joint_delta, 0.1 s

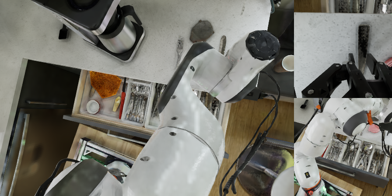R joints -39 29 15 -106 -9 137 -29, 588 -280 27, 4 -1 -100, -14 99 -2, 29. Camera 384 -153 753, 1 18 -98, 33 -93 -16

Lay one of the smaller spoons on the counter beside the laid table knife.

R483385527366533507485499
